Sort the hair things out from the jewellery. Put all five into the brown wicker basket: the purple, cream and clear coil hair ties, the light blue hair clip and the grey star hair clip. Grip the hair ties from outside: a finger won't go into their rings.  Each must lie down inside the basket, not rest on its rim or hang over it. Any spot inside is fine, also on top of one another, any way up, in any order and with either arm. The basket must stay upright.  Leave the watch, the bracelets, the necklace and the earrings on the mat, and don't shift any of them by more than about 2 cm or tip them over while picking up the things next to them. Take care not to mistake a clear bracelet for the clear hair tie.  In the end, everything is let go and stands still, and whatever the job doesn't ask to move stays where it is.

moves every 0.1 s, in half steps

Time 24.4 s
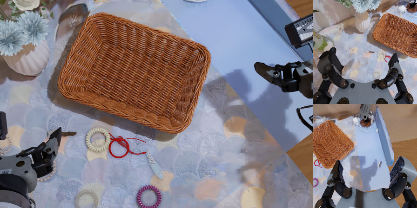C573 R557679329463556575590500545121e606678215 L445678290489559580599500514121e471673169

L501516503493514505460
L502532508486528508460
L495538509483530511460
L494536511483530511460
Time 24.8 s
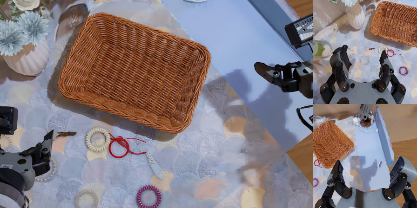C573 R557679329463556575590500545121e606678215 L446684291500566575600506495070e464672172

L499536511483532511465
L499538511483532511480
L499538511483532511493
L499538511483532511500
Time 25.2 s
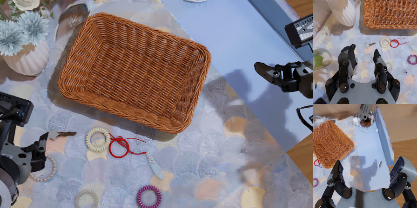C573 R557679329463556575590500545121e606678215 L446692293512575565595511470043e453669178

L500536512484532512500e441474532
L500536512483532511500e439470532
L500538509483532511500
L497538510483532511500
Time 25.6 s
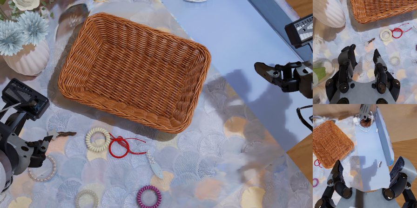C573 R557679329463556575590500545121e606678215 L447700294520583552584513447043e443664185

L499538511483532511500e449462543
L499536511483532511500e447456546
L495538509482534513500
L499538511483532511500
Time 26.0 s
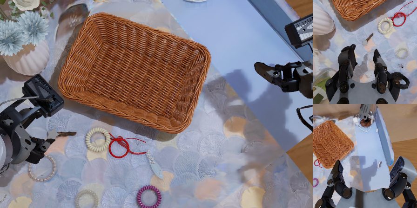C573 R557679329463556575590500545121e606678215 L447708296524591535567511427043e436656195

L500536512484530512500e480462557
L501536510484532512500e468446558
L494534506483530511500
L493528505485524510500
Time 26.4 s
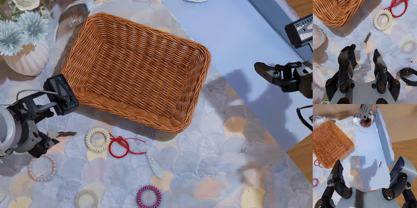C573 R557679329463556575590500545121e606678215 L448715298524595520549506413043e431647206

L491522504490520510500
L490512501493512508500
L491510500494510506500e489458528
L496512500494510503500e492456532
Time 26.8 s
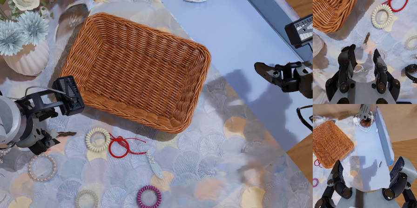C573 R557679329463556575590500545121e606678215 L448718298523597513540503408043e428637214

L492514498492510507500
L493514501494512506500
L500514500495512504500
L491512500493510508500
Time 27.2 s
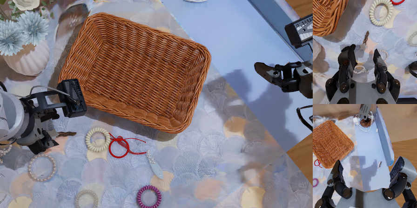C573 R557679329463556575590500545121e606678215 L447721298521598507533500406043e428630220

L496506500495506504500e505474523
hold
hold
hold
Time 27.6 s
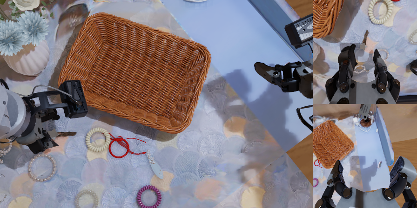C573 R557679329463556575590500545121e606678215 L447721298519598505531499405043e429627223

hold
L501504503
L501510503
L501510503
L500512500e505488512
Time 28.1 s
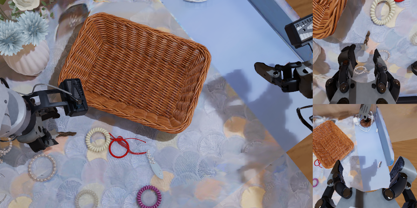C573 R557679329463556575590500545121e606678215 L447723299520598506532499405043e430628223

L503516499e506484515
L497510501
L499510502
L501512503
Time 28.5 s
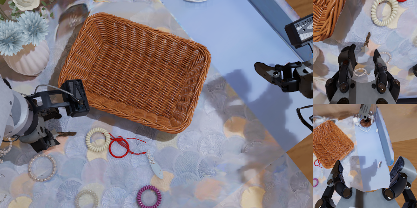C573 R557679329463556575590500545121e606678215 L447725299520598506532499405043e431626226

L500512500
L502514496e505488512
L502514496e507486513
L496510498
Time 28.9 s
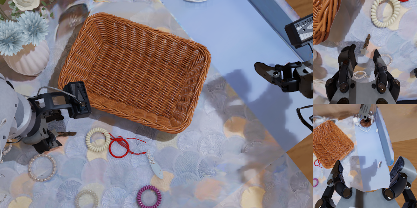C573 R557679329463556575590500545121e606678215 L448727299520598506531499405043e432625228

L499510502
L502512501
L501512498
L500512496e506490510
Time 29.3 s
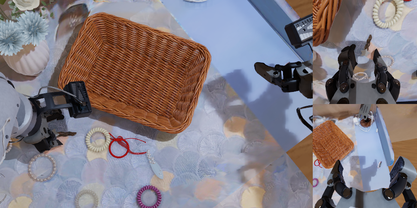C573 R557679329463556575590500545121e606678215 L448729300520598506532499405043e434626228

L499510497e508488511
L495508497
L497506501
L502508501
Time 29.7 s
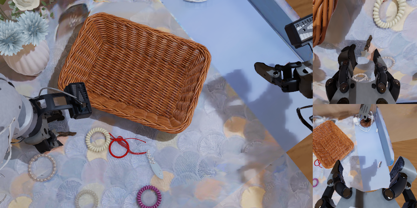C573 R557679329463556575590500545121e606678215 L448730300520598506532499405043e435625230

L501510498
L500512496
L500500500
L500500500500500500500
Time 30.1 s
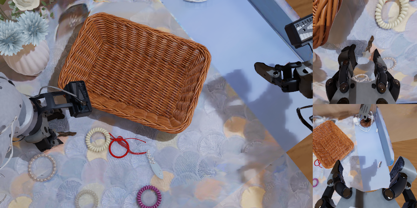C573 R557679329463556575590500545121e606678215 L448730301520598506532500405042e436625230

hold
hold
L501502498500500500464
L501502498500500500464
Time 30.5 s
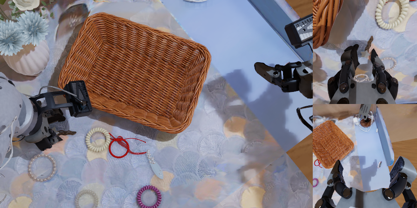C573 R557679329463556575590500545121e606678215 L448730301520598507532500405027e435625230

L499502497500500500478
L499502497500500500483
L499502497500500500483
L499502497500500500483
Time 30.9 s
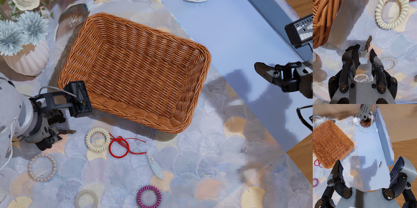C573 R557679329463556575590500545121e606678215 L448730301520598507532500405024e435624230

L499488497
L499474497
L501444503
L503424504
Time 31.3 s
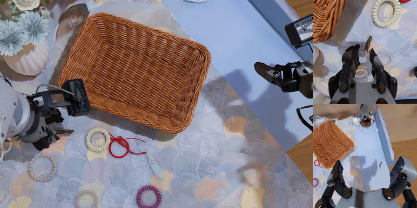C573 R557679329463556575590500545121e606678215 L448723300519598506532500405024e432621229

L502448505
L500482504e498482504
Le503492506
hold
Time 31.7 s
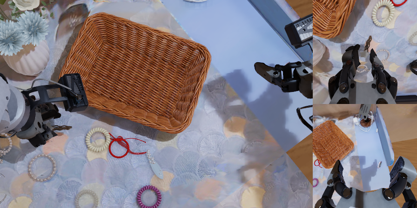C573 R557679329463556575590500545121e606678215 L448719300520598507532500405024e430617228

hold
hold
L514478517504492500490
L525458530511484501490
L538452544515484502490
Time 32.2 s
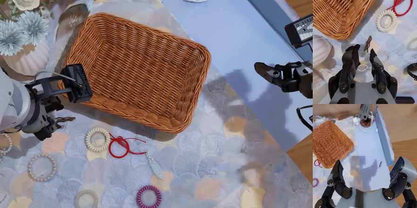C573 R557679329463556575590500545121e606678215 L451714305518598513540505408024e429615228

L541460550516484500490
L543466547514484499490
L545476548513484501490
L548486554513484501490
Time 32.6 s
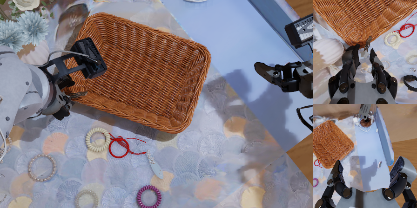C573 R557679329463556575590500545121e606678215 L458708315514595526551516416024e431614230

L551490553513484501490
L547504551513482501490
L547516551513482501490
L547522547512484500490
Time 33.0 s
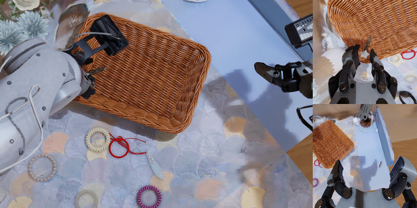C573 R557679329463556575590500545121e606678215 L467709327509592538562525425024e438617235

L543532542512484500490
L539542542513482501490
L533542535512484500490
L530546528512486500490
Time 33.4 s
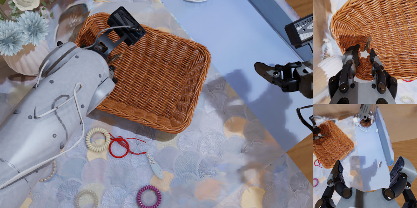C573 R557679329463556575590500545121e606678215 L474716336503588548571532437024e448624239

L524552527512484500490
L521550512506490501490
L512540502502494501490
L502522501500498500514e516522495
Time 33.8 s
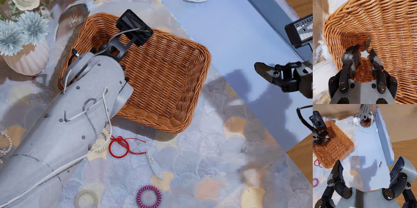C573 R557679329463556575590500545121e606678215 L477724339500585552574535443024e456630240

L498510499500500500512e503514495
L501502498499498497509
hold
L499502497
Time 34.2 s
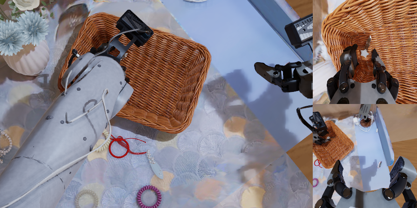C573 R557679329463556575590500545121e606678215 L477724339500585552575535443034e456631239

L499504497
L499482490
L499462486
L499424493
L502402496
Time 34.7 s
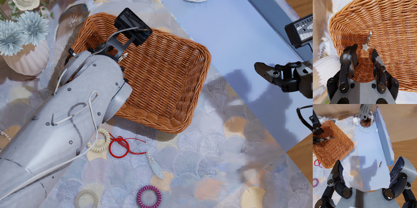C573 R557679329463556575590500545121e606678215 L477715336500586551575534443034e449627238

L504432502
L503474504
hold
hold
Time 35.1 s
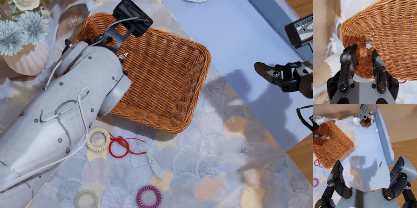C573 R557679329463556575590500545121e606678215 L478709337500585552575534443034e445623238

hold
L512498470497490496512
L524496445496480491512
L526496457498488492507
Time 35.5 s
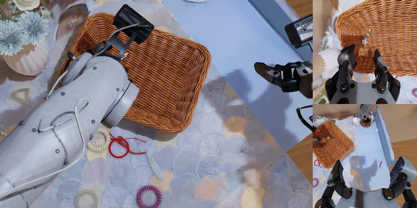C573 R557679329463556575590500545121e606678215 L480708331498586551580531450045e442624236

L525498454498486492500
L527496444496478491500
L532498438495480488500
L533496440495480488500e481522476
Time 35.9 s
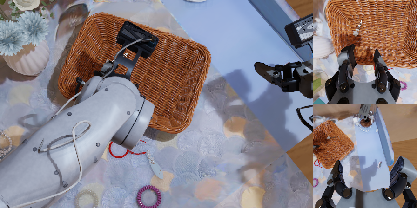C573 R557679329463556575590500545121e606678215 L484708320496588548589525462045e438625232

L531498435495478488500
L533500440497480489500
L531504440495480488500
L533504436495478488500
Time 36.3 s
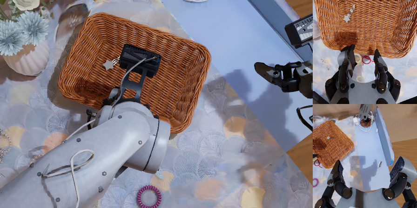C573 R557679329463556575590500545121e606678215 L490708308495589545596517477045e436629228

L529506439496480491500
L531514440495480488500
L529520439495476488500e503550470
L529522443497480489500e506552469
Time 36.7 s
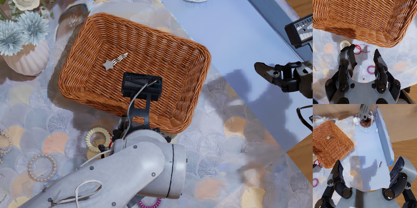C573 R557679329463556575590500545121e606678215 L495710295494591541599510493045e436636223

L529528447495482488500
L521528457496482491500
L519524465498484492500
L522524464496486491500
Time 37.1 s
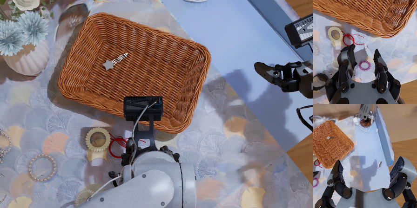C573 R557679329463556575590500545121e606678215 L499715287494592539600504505045e439649215

L514516478497492494500
L512514486498492495500
L508512490500492496500
L509516489497494496500
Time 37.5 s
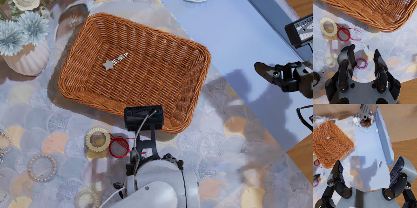C573 R557679329463556575590500545121e606678215 L501718284495593537600501510045e443656209

L504512493499494497500
L506510494499494497500
L505512491499494497500
L506512494499494497500
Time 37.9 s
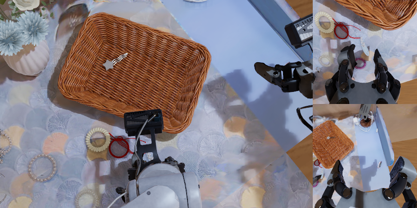C573 R557679329463556575590500545121e606678215 L501720283495593537599500514045e445659206

L503510495
L501504498e513514484
Le511512488
hold
